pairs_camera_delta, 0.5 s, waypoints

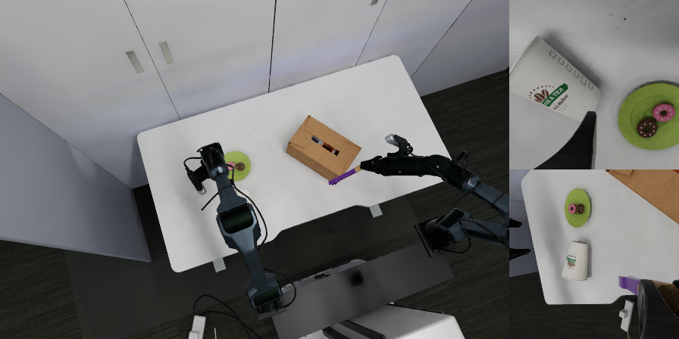R 352 -12 1180, -68 0 73, 72 14 68, 16. L -128 29 1317, 0 34 94, -57 -77 28, 85. Camera 1455, 0 -28 -96

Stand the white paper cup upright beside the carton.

R: position x=+0 y=+0 z=+0 grip=-16 | L: position x=+33 y=+74 z=+30 rotation rx=+1.1 ry=+8.9 rz=-33.8 grip=+15
